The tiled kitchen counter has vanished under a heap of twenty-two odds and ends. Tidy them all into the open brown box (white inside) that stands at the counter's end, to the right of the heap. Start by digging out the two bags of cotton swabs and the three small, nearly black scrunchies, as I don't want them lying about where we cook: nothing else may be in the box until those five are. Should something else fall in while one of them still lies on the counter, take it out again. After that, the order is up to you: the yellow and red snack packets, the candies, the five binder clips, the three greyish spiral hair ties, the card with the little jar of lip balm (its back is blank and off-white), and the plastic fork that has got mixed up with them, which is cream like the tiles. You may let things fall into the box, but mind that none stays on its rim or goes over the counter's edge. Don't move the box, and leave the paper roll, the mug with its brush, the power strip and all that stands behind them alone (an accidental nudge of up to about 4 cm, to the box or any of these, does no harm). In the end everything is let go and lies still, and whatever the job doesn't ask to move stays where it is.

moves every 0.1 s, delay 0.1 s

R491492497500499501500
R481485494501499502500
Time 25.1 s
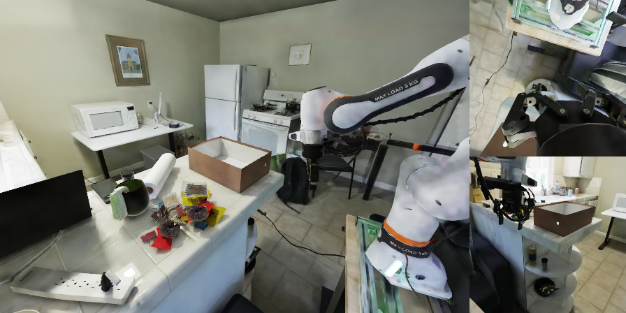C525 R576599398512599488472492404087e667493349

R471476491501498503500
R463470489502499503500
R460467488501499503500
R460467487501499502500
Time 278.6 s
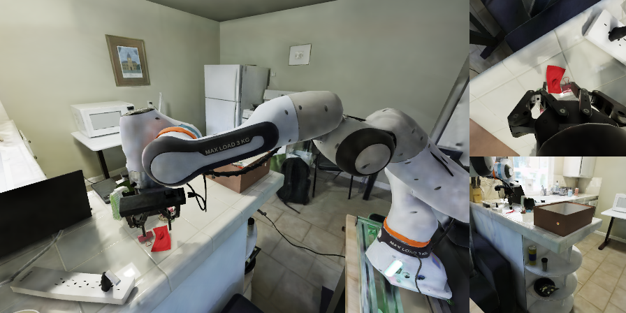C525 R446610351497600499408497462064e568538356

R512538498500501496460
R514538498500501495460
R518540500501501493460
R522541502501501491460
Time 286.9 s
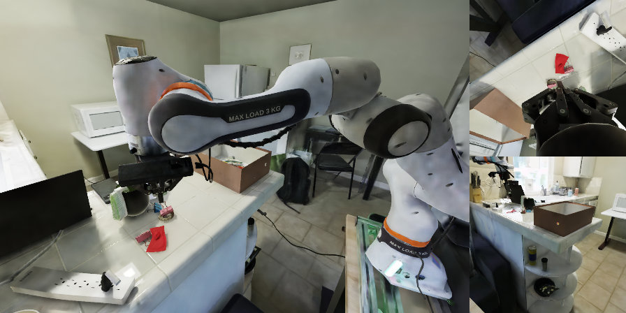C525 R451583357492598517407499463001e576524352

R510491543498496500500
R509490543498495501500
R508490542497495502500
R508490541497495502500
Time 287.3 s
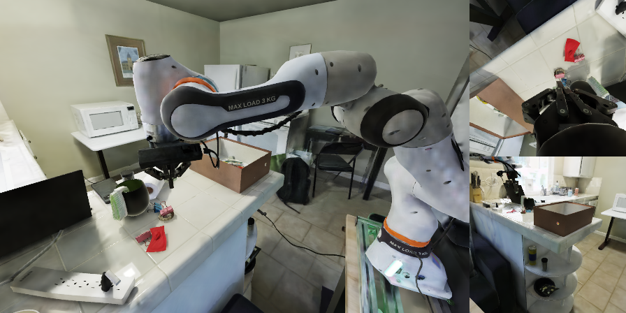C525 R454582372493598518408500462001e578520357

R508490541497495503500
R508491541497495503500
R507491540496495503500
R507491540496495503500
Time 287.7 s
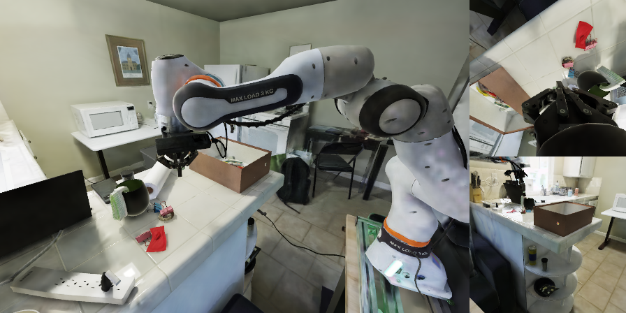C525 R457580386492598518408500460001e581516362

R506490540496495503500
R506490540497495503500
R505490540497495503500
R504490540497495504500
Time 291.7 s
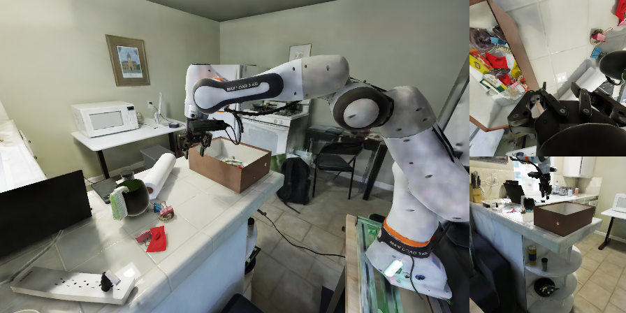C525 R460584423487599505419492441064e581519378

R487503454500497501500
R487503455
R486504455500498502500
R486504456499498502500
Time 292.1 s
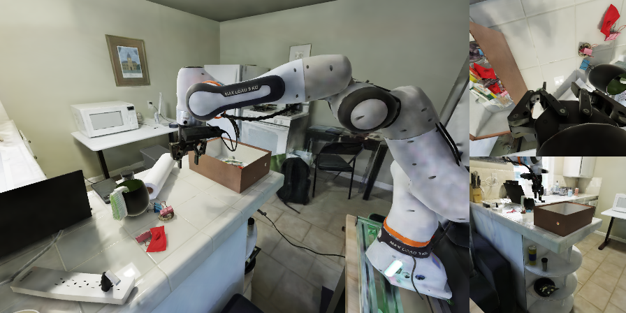C525 R457587409488599503421493439064e580519374

R489502470
R488502470
R486503468500499502500
R484505461500498502500
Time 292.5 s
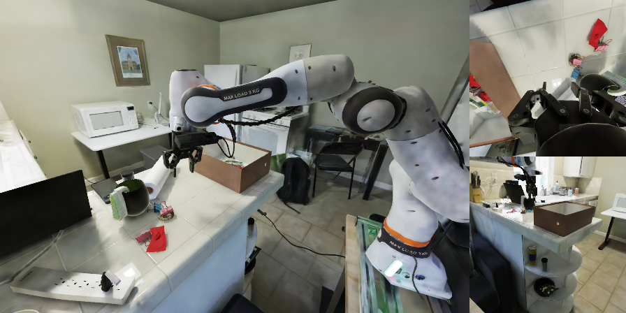C525 R455589397488599502422492438064e580519370

R482507456
R480509455500498501500
R479510455
R477509457499498502500
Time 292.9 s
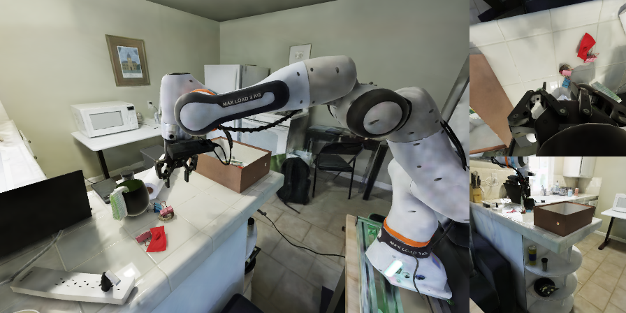C525 R453591385489599501423492436064e579519367

R475508457
R474507458499498502500
R477503471
R478503474
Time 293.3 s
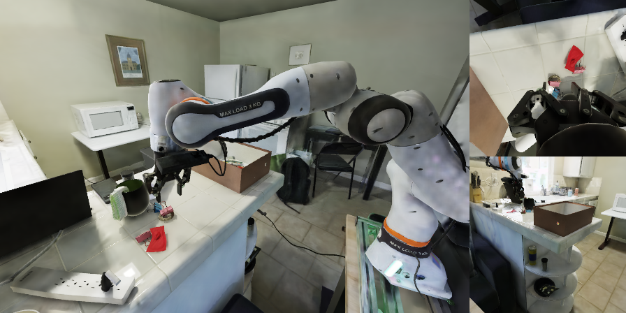C525 R449595370490599499425492434064e576523362

R481502476
R482502476
R484501477500500501500
R486500482
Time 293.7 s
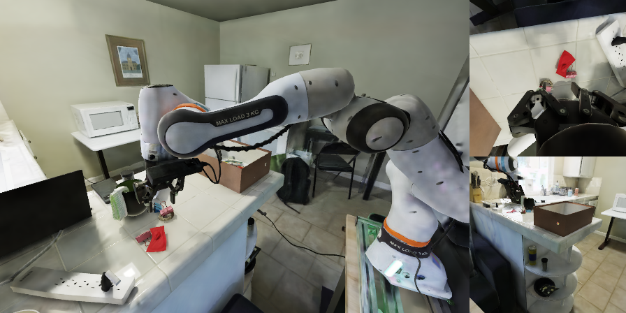C525 R446598362489599499426491434064e574526360

R487499485
R488499488
R489498490500500500500
R489498490
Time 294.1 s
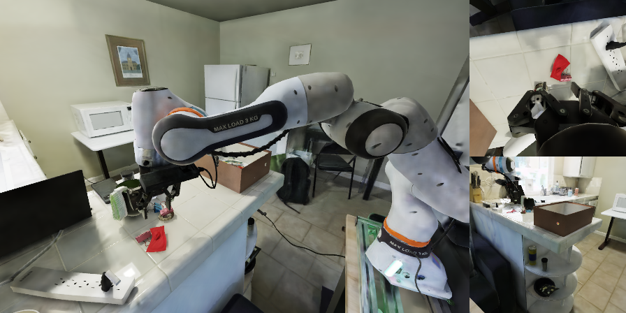C525 R445599357489599499426491433064e572529358

R490498490
R490498490
R490498491
R491497494
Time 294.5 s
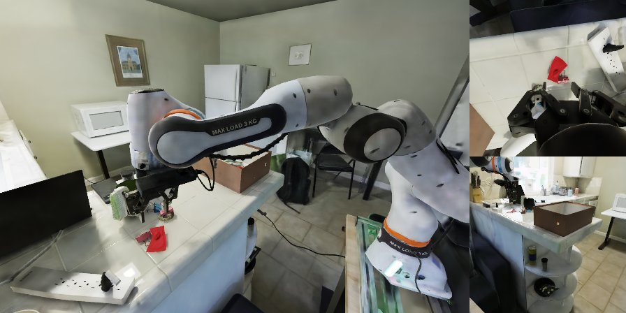C525 R444599355489599499426491433064e571530357

R492497497
R493497499
R493496499
R493496499
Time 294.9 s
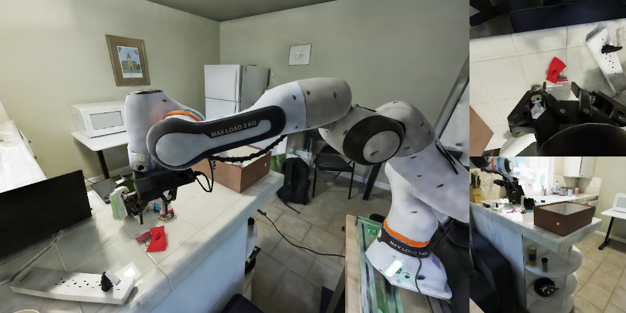C525 R443600354489599499426492433064e571532357

R492495499
R492493500
R493491501
R496492501
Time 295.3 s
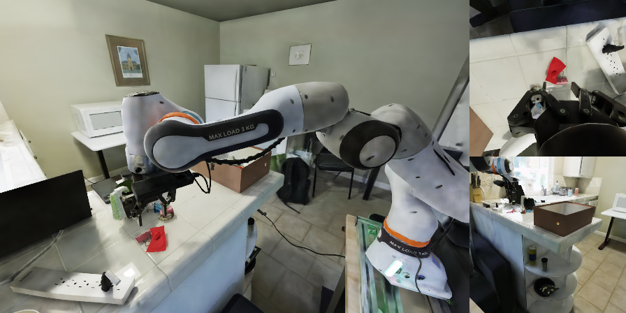C525 R443600353490599500426492433064e569534357

R498494500
R500497499
hold
R501501499
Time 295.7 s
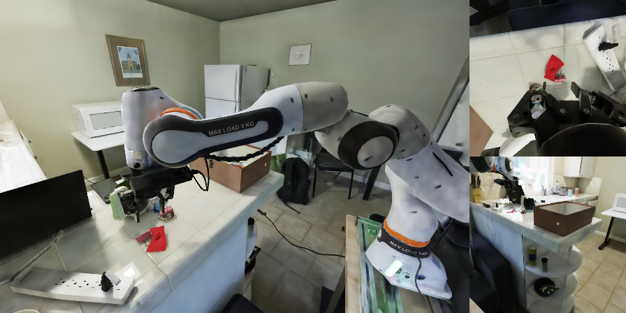C525 R441598354489599499426491433064e569535357

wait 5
R493509498506501502495
R485518497512502505495
R480528495515502507500
R476533494515502509500
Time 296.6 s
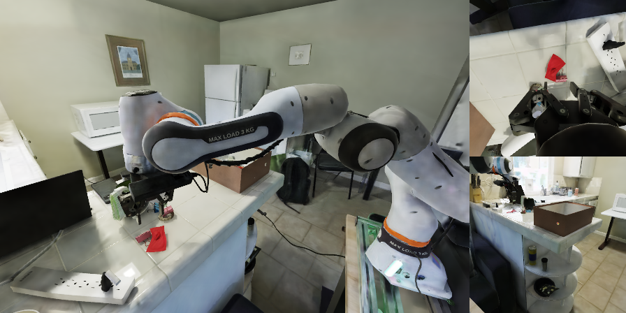C525 R441601354488599505425494434059e569536356

R477530495513502508500
R482526500509502506500
R485519503505501505500
R487513505502500504500
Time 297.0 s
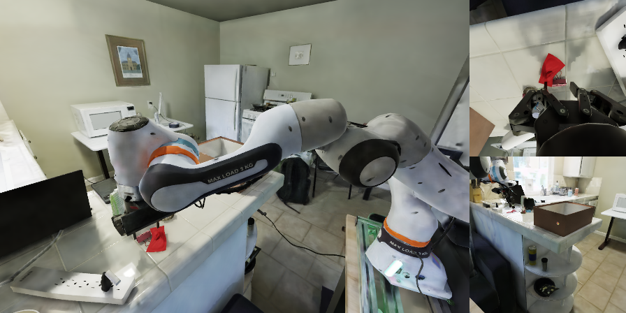C525 R437611352485597517425499434059e567541351

R488509505501500504500
R489506504501500504500
R489506502500500504500
R490507502500500504500
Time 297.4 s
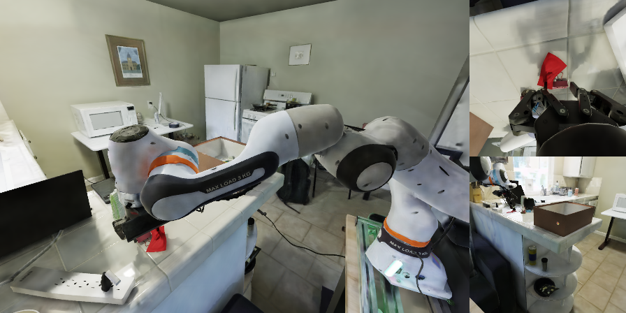C525 R436615352484597518424500435059e566543351

R490508502500500503500
R491506502500500503500
R491505502500500503460
R491503502500500504460
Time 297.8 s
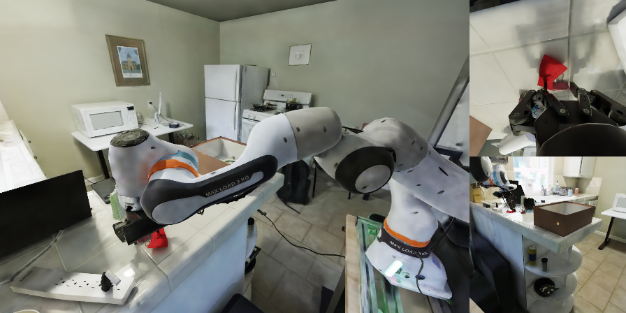C525 R436617353484597518424500435057e566544351

R490501502500500504460
R493504499499500503460
R495508498499500502460
R497512498499500501467
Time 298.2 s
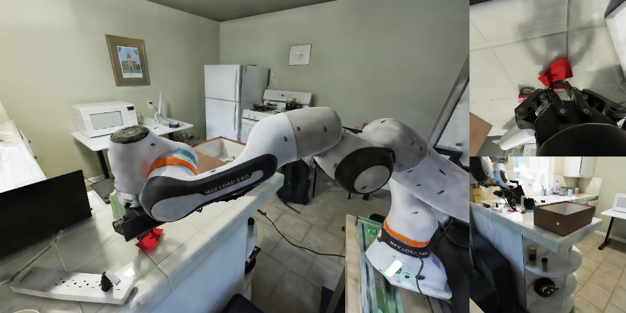C525 R434614354482597519424499434033e566545351

R497511498499500501468
R497511498499500501468
R497511498
R497511498
R497511498
R497511498
R498503497
R499496497
R501480495
R502464494499500502490
R505445494494499502490
R509430494490499501490
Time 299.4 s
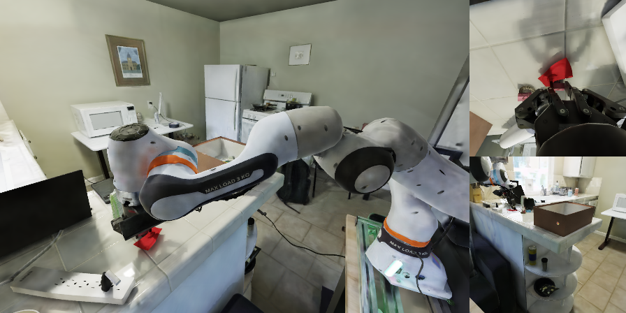C525 R433612353480596519425497434033e566543351

R514423499485498500490
R517423505483497500490
R516435509485496500490
R516448509488496499490
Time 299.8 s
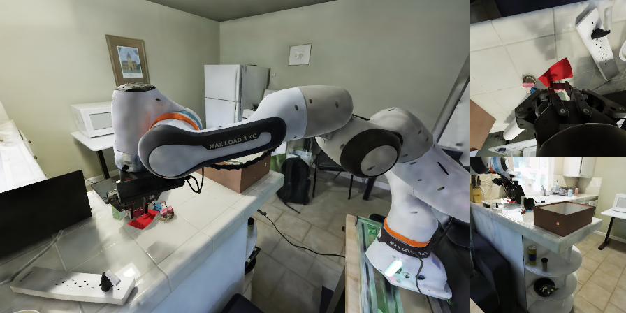C525 R434592353477597508424488436033e569536354

R514469503492496499490
R512485497495497498490
R510494494496497498490
R509497494497497498490
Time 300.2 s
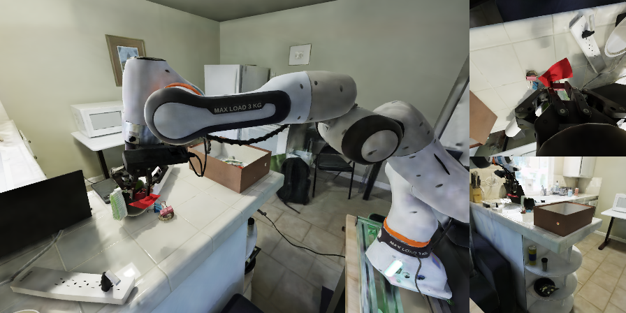C525 R436582356477597501425483436033e571531358

R508496496497497498490
R508495497498497499490
R507494498
R506494500
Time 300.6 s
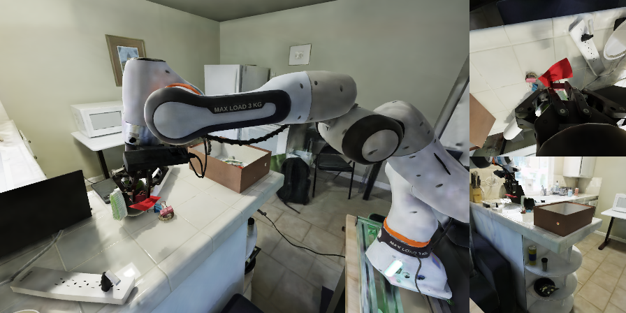C525 R437583355478597499426483435033e571531358

R505495500
R503498500
hold
hold
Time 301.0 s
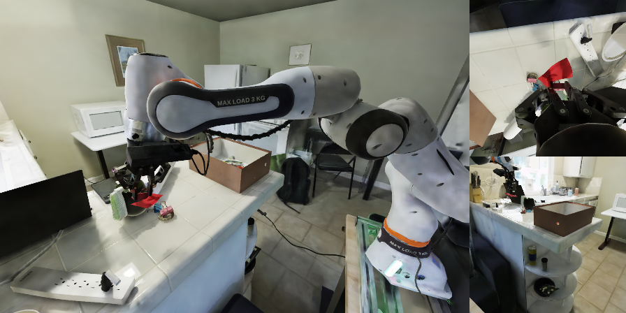C525 R438581355478598498427483434032e572529358

R498502500
R497501500
R496500500
R496499500
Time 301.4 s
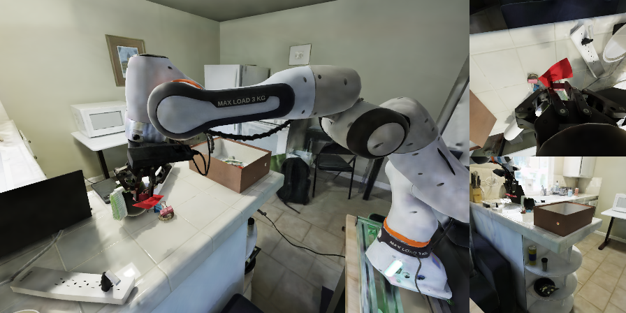C525 R439581355479598498427483434032e573528358

R496499500
R496499500
R497499500
R497500500
R498500500
hold
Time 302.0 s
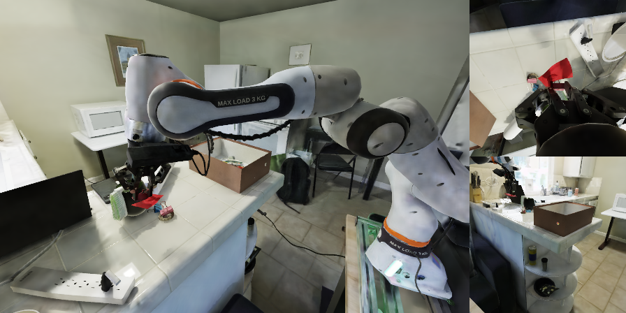C525 R438581355478598498427482434032e573528358

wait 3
R502500513
R505499525500501500490
R509498538
R515497546501501499490
R519496547
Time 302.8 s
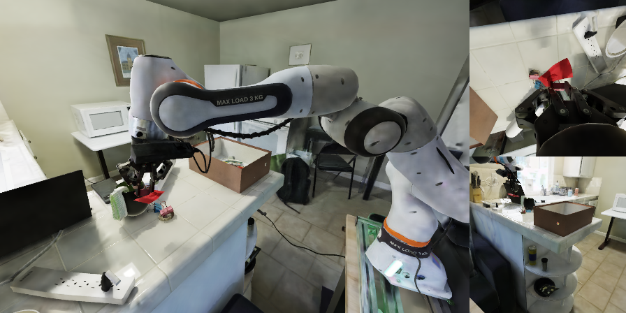C525 R438581362477597499426482435032e573527360

R521495546501501498490
R523495545
R523495544501501498490
R523496544
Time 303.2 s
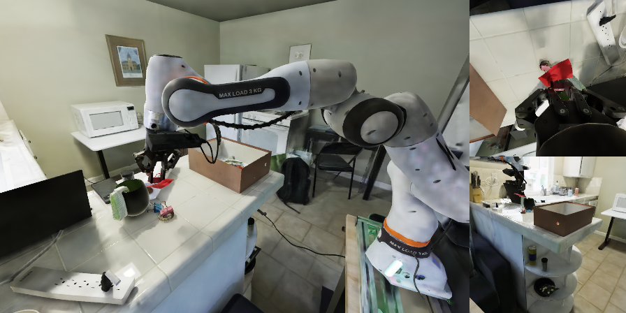C525 R441580376478597501425483436032e576524365

R522496544501501499490
R522497544
R522497544500501499490
R522496544500502498490
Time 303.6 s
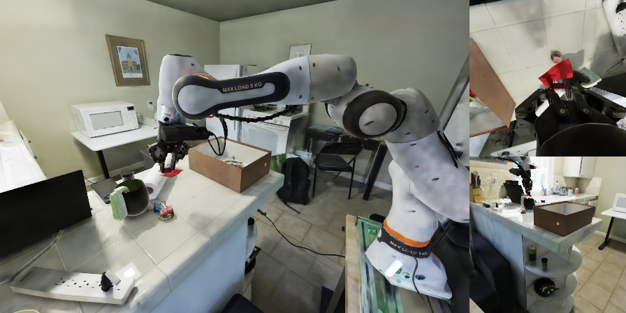C525 R445579390478598503424485437032e578520369

R522496544
R521496544501501498490
R522496543501501498490
R522496542
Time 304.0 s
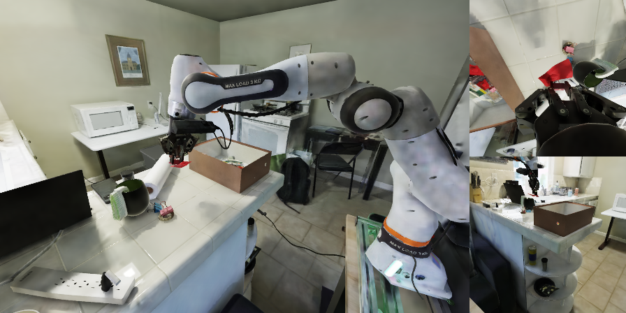C525 R449577405479598504422486438032e580519373

R522496542500501498490
R522497543500501498490
R522497543500502498490
R522499543
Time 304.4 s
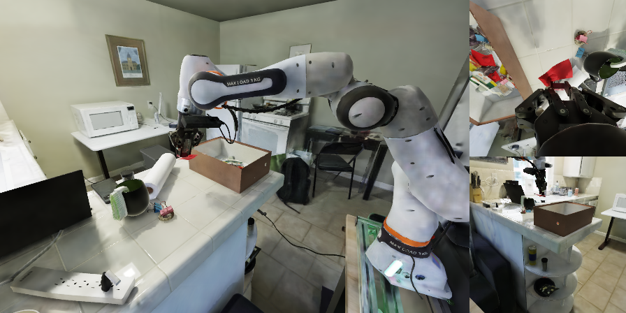C525 R453577419479598506421487440032e581518377

R521499542500501498490
R520500541
R519501541500501498490
R518501542
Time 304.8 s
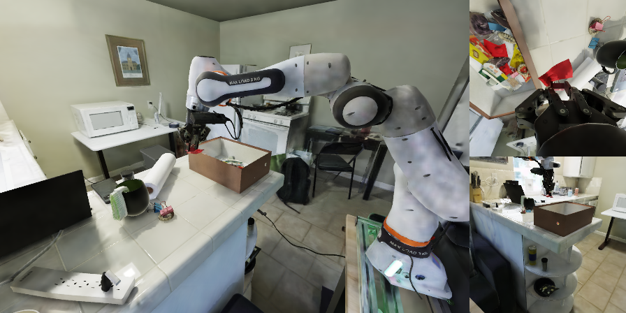C525 R458576433479598508420488441032e583518381

R517503543500501497490
R516504544
R514506544500501497490
R512507544
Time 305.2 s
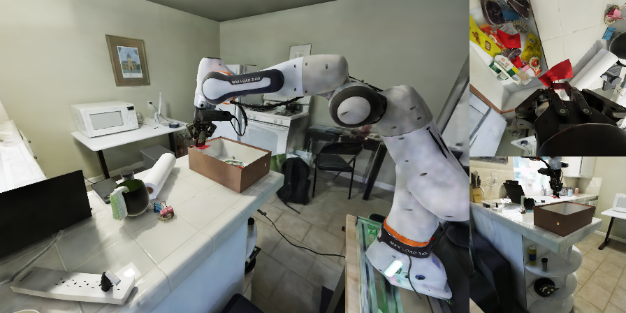C525 R464577446480598509419489442032e584519386

R511507544500501498490
R511508545
R510507540500501498532
R508507536500500498532
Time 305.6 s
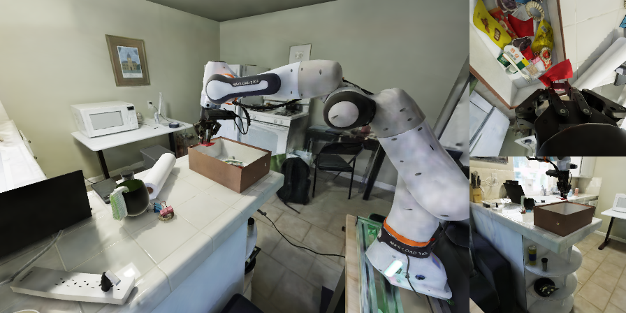C525 R468579460481598510418490444032e583523391

R504503522500500498532
R501500510500499498523
R498499492499499498515
R496499478499500497505
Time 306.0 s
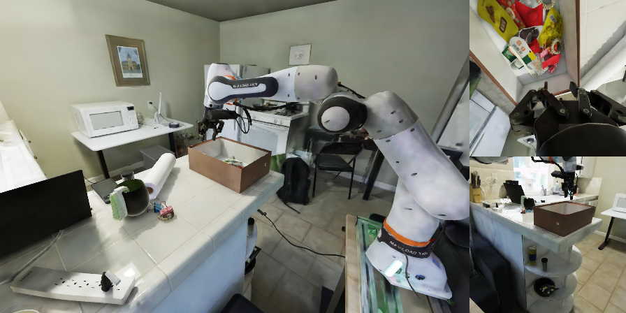C525 R469580467481598511418490444061e583526394

R495500463498500497500
R495500453498501496500
R498500449498502496500
R502500448498503495500
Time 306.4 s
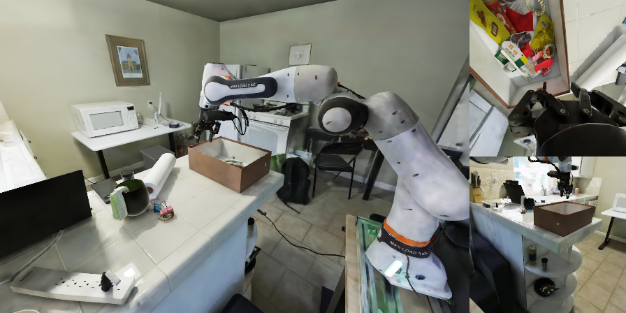C525 R465580459481598510419490443063e581526391

R506500449498504495500
R508500453499504495500
R509502453499504494500
R508503453500504494500
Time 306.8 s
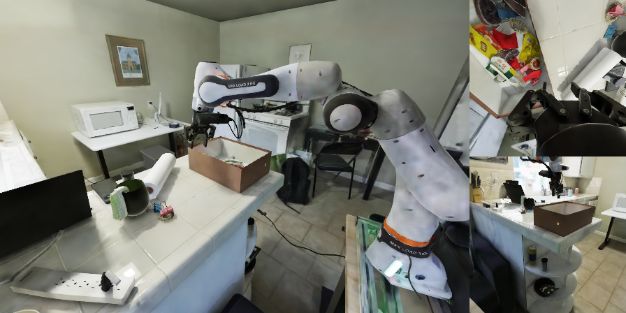C525 R461580443482598507418489444063e581523385

R508504454500505494500
R508505454500505494500
R508505454499505495500
R509506455499504495500
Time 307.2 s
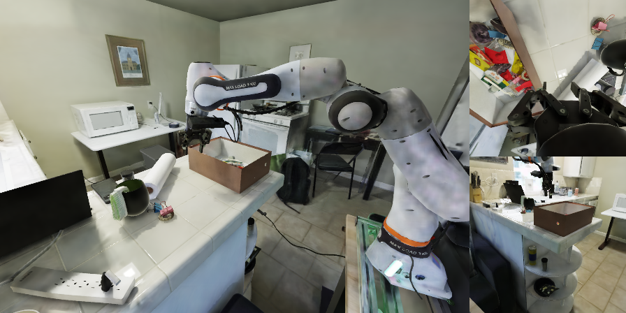C525 R459582431484599506417490445063e581521381

R509507455499504494500
R508507455499504494500
R508508455500504494500
R507509455500504495500
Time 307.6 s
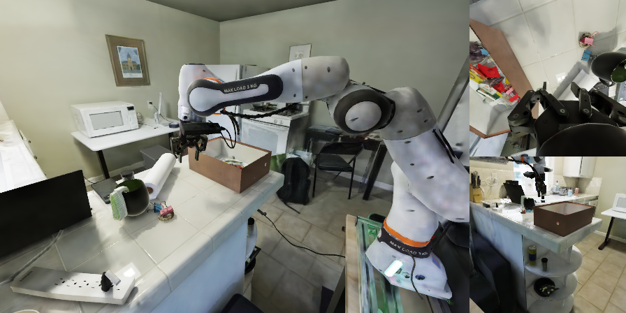C525 R456584415487599504416491447063e580520375

R507509455500504495500
R507509457499504495500
R506509457500504495500
R505510457500504494500
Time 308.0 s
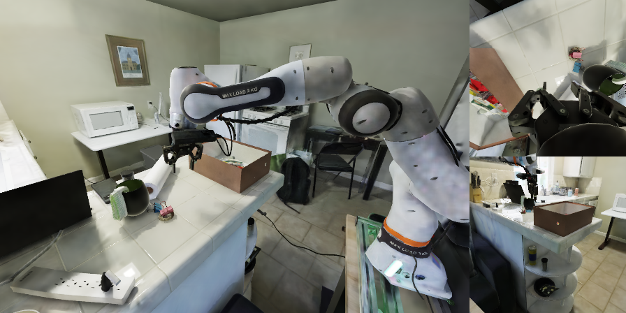C525 R454587400488599503415491449063e579520371

R505511458500504494500
R503512458500505494500
R500513459500505495500
R498513460500504495500
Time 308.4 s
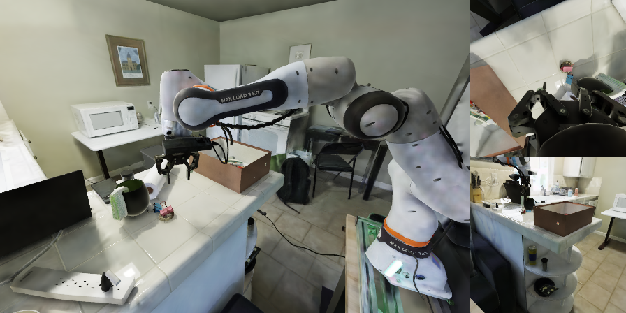C525 R453590386491600500413492451063e578521367

R497513460501504495500
R495512460501504496500
R494512459501504496500
R494511461501504496500
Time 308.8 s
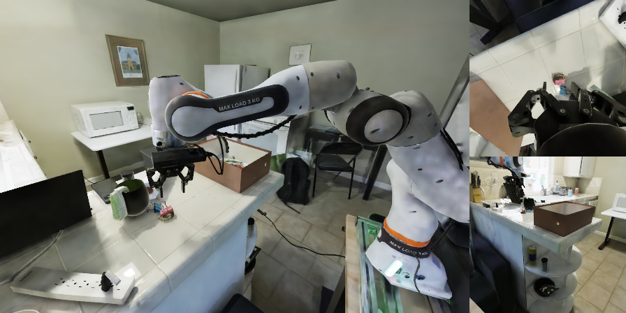C525 R452593372493600499412494452063e576523363

R496508473501503496500
R496507477501503497500
R496506481501503497500
R497506481501503497500
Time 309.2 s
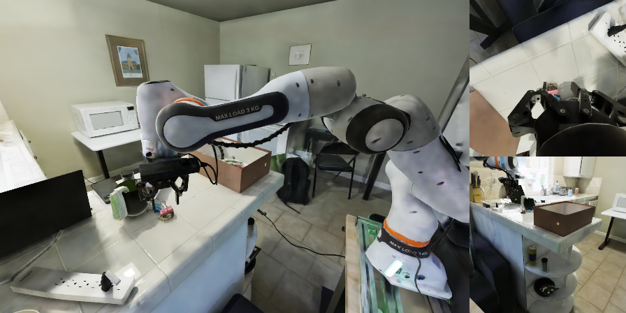C525 R450596362494600498412494453063e574526360

R498505482501503497500
R498505484501503497500
R499504487501503497500
R499504490502503497500
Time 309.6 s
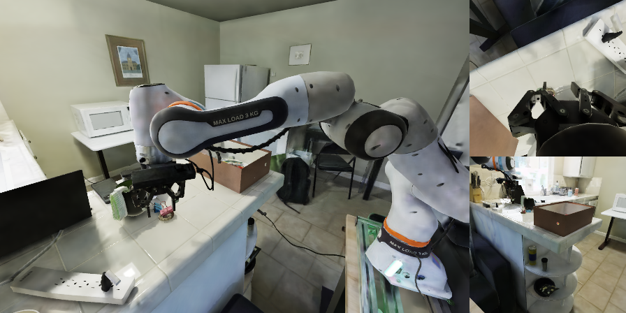C525 R449597356495600497412494454063e572529358

R500503491502503497500
R500503491501502497500
R500503491501502497500
R500503493501502497500
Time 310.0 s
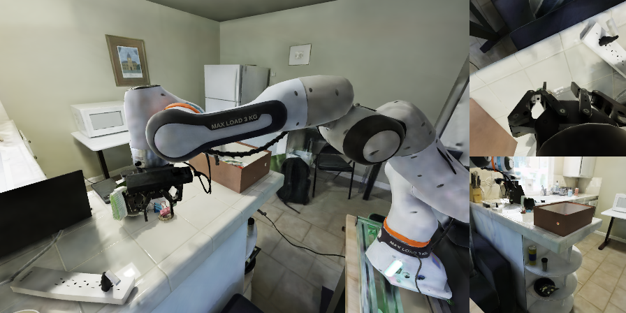C525 R448598353496600497411495454063e571531357

R501503496502503498500
R502502498502503498500
R502501499502502498500
R502501500502502498500
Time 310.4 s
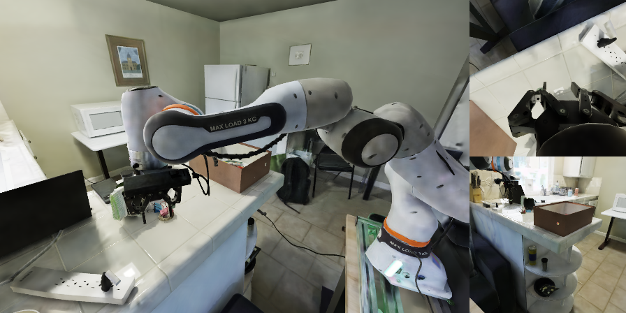C525 R448599352496600497411495454063e570533356

R502501500502502498500
R502501500502502498500
hold
hold
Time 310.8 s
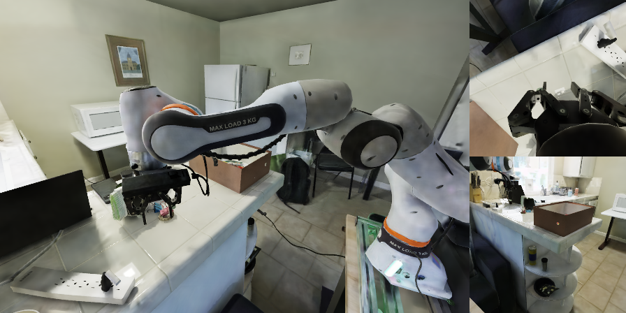C525 R448599351497600498410497456063e570534356

R500500502
R500500502
hold
hold
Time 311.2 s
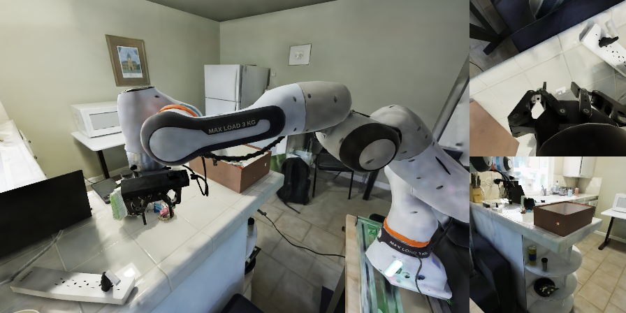C525 R448599352498600499410498456063e569535356

hold
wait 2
R500498512500497500500
R499496523500495501500
R498495536500492501500
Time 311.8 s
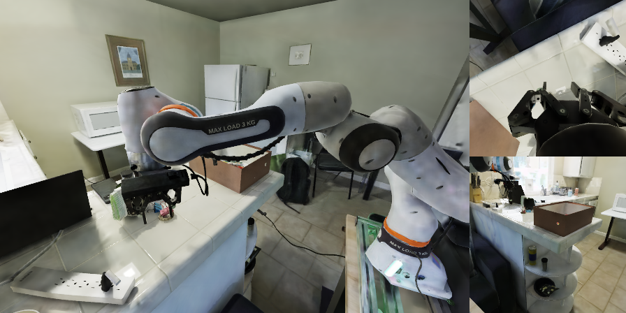C525 R448599353498600500410498456063e569535356

R497495542499490502500
R498495534499491502500
R497496529499492502500
R497496523499492502500
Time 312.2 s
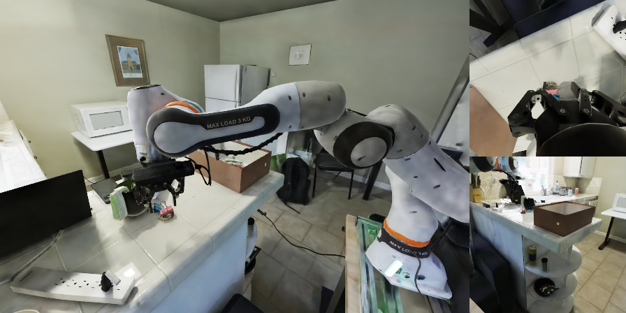C525 R448598364498600501413498451063e569535360

R497496519499492503500
R496496518499492503500
R496496513499494503500
R496497511499495503500
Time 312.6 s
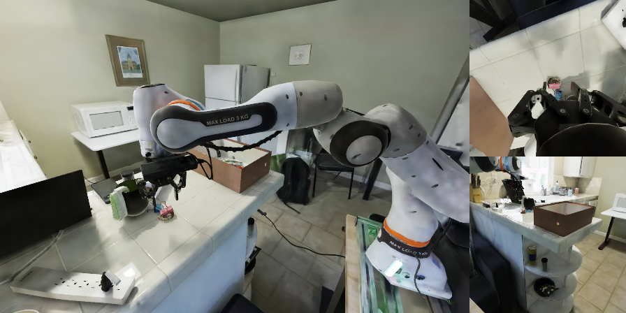C525 R448598370497600501416498446063e569535362

R496497510499495503500
R496497510499495503500
R496497511499495503500
R496498511499496503500
